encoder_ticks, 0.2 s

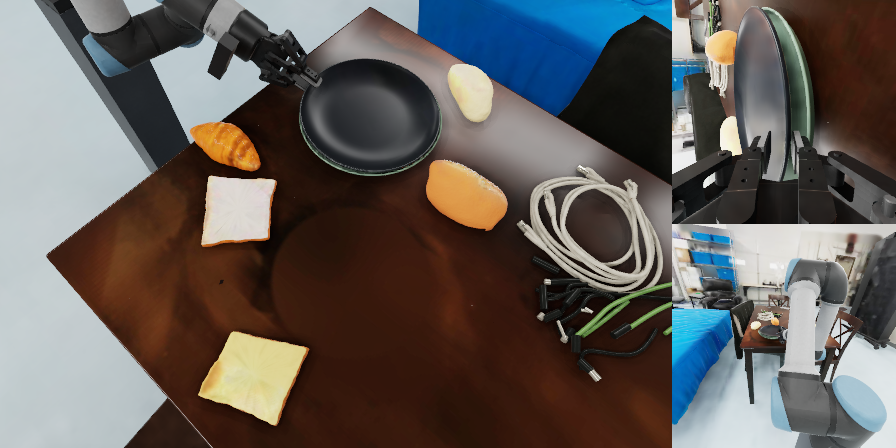R joints -192 -43 125 -230 -62 73, 640 119 45, 82 30 -48, -45 -17 -88, 20. Camera 1078 -294 652, -30 33 -89, 75 67 0
-135,1564,3472,-566,1337,2884,20

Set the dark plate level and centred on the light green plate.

-134,1564,3471,-565,1336,2884,19
